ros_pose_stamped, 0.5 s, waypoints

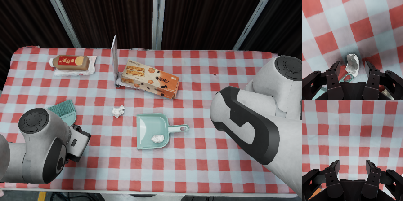R 429 -329 152, 0 0 -100, -100 -6 0, 55. L 334 222 29, 0 0 -100, -95 31 0, 51. Camera 176 -57 872, 40 1 -92, 4 -100 1
right_pose: {position: {x: 0.4288, y: -0.3292, z: 0.1522}, orientation: {x: -0.728, y: 0.686, z: 0.002, w: 0.001}}
right_gripper: {position: 0.0545}
left_pose: {position: {x: 0.3337, y: 0.2216, z: 0.0290}, orientation: {x: 0.587, y: -0.810, z: -0.001, w: 0.000}}
left_gripper: {position: 0.0509}

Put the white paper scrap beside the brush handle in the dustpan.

right_pose: {position: {x: 0.4287, y: -0.3293, z: 0.1523}, orientation: {x: -0.728, y: 0.685, z: 0.002, w: 0.000}}
right_gripper: {position: 0.0547}
left_pose: {position: {x: 0.3357, y: 0.2213, z: 0.0245}, orientation: {x: 0.590, y: -0.807, z: 0.000, w: 0.002}}
left_gripper: {position: 0.0000}
